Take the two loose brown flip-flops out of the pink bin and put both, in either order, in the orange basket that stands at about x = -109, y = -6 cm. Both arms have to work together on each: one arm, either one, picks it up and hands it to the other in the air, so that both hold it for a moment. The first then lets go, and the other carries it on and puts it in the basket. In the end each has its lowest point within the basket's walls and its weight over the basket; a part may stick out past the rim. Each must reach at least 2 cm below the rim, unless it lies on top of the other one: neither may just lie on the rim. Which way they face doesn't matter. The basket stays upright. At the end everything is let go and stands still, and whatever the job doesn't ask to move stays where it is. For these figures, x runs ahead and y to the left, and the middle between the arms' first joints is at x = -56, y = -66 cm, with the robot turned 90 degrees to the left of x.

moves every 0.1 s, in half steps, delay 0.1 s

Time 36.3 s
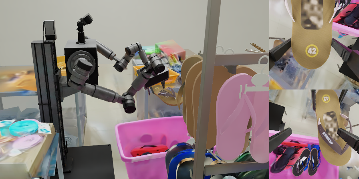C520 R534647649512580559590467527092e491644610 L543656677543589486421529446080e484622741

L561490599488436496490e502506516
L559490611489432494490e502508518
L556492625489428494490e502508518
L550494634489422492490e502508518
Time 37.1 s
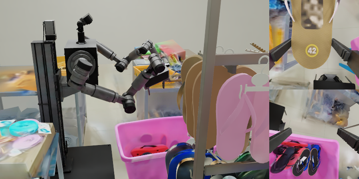C520 R534647649512580559590467527092e491644610 L564652731547585524521516403080e484626749

L490498648492418485490e499508520
L481498641494420483490e497510520
L472500633496424483490e497508520
L463500622498428484490e497508520
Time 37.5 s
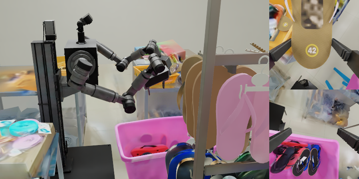C520 R534647649512580559590467527092e491644610 L561652763535582545575504434080e484628754

L457500611500432484490e498506518
L456498599502438484490e498506516
L456500585502444486490e498506514
L456500571504452486490e496506512
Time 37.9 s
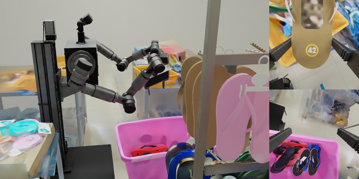C520 R534647649512580559590467527092e491644610 L552652786519579559598492479080e483629757

L462498559504460488490e497506510
L467498546503468492490e499502508
L476500531503476494490e499502506
L487500518503488496490e499502504
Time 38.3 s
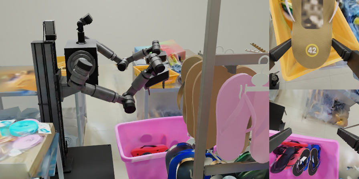C520 R534647649512580559590467527092e491644610 L545652798507576564598485508080e483630759

L495500507e500502502
hold
hold
hold
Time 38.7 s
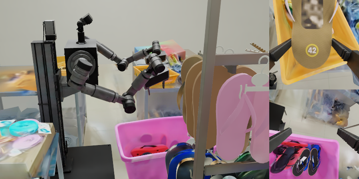C520 R534647649512580559590467527092e491644610 L544652799505576565598484511080e483630760

hold
L504530513490492499490e501496506
L508602533468472496490e503492525
L501652534450456493490e501488536
L498622516458464494490e502490529
L498550502482484498490e500494512
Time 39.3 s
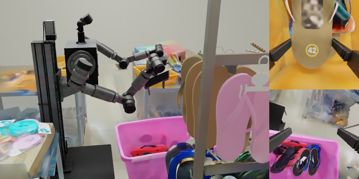C520 R534647649512580559590467527092e491644610 L544674805495589545592487536080e483629765

L500506500
hold
hold
hold
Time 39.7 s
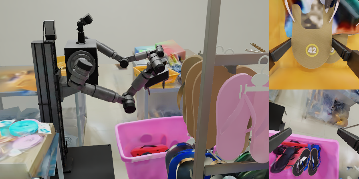C520 R534647649512580559590467527092e491644610 L544678806494591541590487541080e483629766

L500502498500500500514
L500500498500500500513
L500500500500500500509
hold
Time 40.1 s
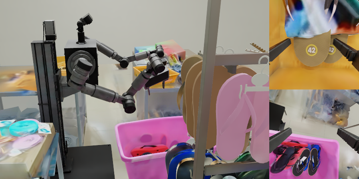C520 R534647649512580559590467527092e491644610 L544678806494591541590487541092e483629766

hold
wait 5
L499472492510506503500e504494488
L498406467533516509500e509484461
L495356445549522509500e512476441
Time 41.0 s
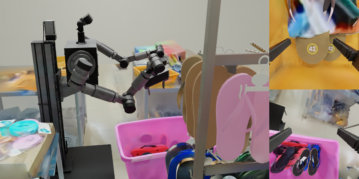C520 R534647649512580559590467527092e491644610 L543672804494588547592487537092e484628764

L495380447540516505500e507480450
L498450473516504502500e503488476
L501490496
hold
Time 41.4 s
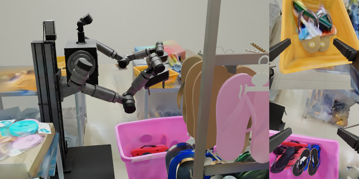C520 R534647649512580559590467527092e491644610 L543653795496576565595483525092e485624756

hold
hold
hold
hold
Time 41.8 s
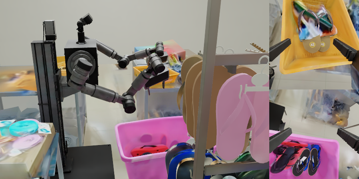C520 R534647649512580559590467527092e491644610 L543653795496576565595483525092e485624756

hold
hold
hold
hold
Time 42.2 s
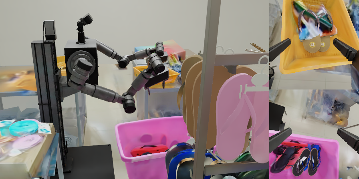C520 R534647649512580559590467527092e491644610 L543653795496576565595483525092e485624756

hold
hold
hold
hold
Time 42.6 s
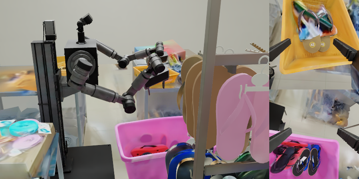C520 R534647649512580559590467527092e491644610 L543653795496576565595483525092e485624756

done
